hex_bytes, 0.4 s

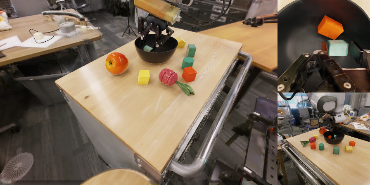R 34 254 523, -29 96 1, -84 -25 48, 46. Camera 299, -2 70 71, 100 3 0

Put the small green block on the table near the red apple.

8027F082F809805808791
